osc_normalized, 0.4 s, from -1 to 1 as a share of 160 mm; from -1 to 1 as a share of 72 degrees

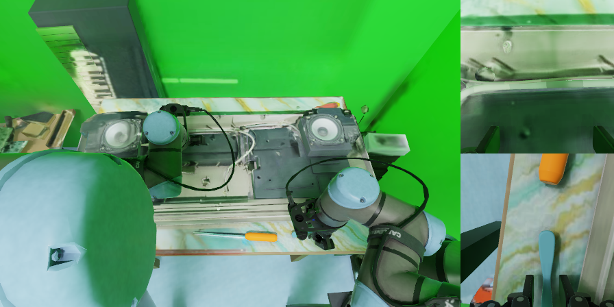R 237 -213 30, 0 0 -100, 99 12 0, 28. L 556 155 47, 47 -3 -88, -5 -100 0, 88. Camera 79 31 745, 52 -4 -85, -7 -100 0

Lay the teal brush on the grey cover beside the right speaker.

[0.001, -0.003, -0.025, 0.000, 0.000, 0.000, 0.38, 0.000, 0.000, 0.000, 0.000, 0.000, 0.000, -1.00]
